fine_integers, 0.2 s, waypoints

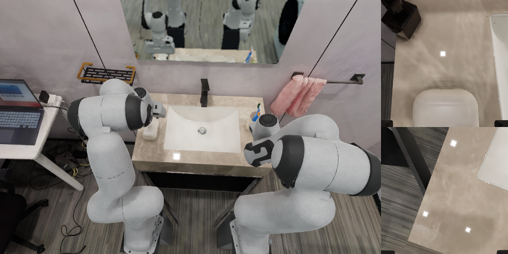R 350 -304 145, 6 -16 -98, 93 37 -1, 74. L 539 297 101, 21 2 -98, -2 -100 -2, 76. Camera -148 15 1136, 52 4 -85, 6 -100 -1
35030,-30434,14472,16758,24845,-1563,7431,53906,29715,10112,-31050,381,-3253,7643

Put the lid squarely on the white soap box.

34947,-30428,14543,16839,24807,-1570,7388,50483,30646,11013,-32153,-137,-3555,7800
